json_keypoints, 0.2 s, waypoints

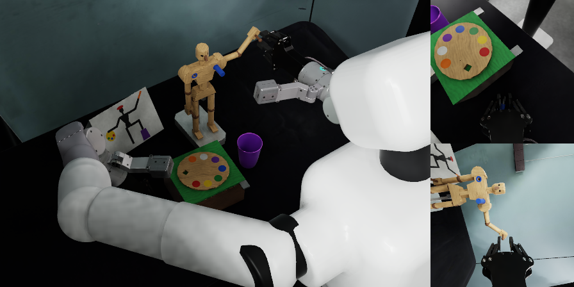R 540 -111 301, 99 17 -2, 4 -10 99, 24. L 411 250 17, -29 -41 -86, -81 58 0, 25. Camera -246 435 1118, 55 -29 -79, -46 -89 1
{"right": {"points": [422.1, -131.5, 303.9, 539.5, -109.2, 279.3, 541.2, -113.6, 322.9]}, "left": {"points": [446.4, 298.8, 120.2, 393.0, 262.5, 16.6, 429.4, 236.5, 16.7]}}

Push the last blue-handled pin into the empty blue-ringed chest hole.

{"right": {"points": [422.1, -131.6, 303.9, 539.4, -109.2, 279.0, 541.3, -113.7, 323.1]}, "left": {"points": [451.3, 306.3, 135.9, 397.4, 270.3, 32.3, 434.8, 243.5, 32.4]}}
